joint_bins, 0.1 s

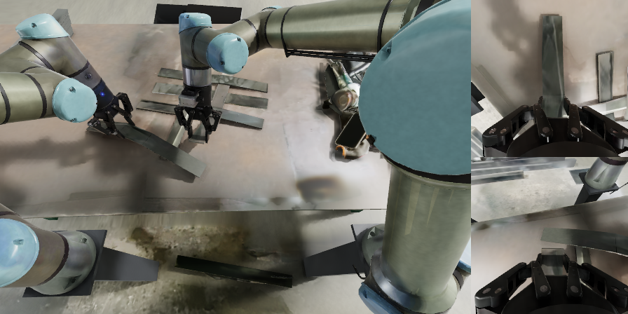R joints 128 -59 85 -100 -73 49, 342 96 96, -38 8 -92, 22 98 0, 50. L joints 62 -94 131 -128 -102 89, 374 330 96, -9 -19 -98, 89 -45 1, 50. Camera -58 -3 655, 50 -2 -87, -2 -100 1

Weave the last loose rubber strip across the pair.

128 128 128 128 128 128 32 120 136 128 117 128 111 28
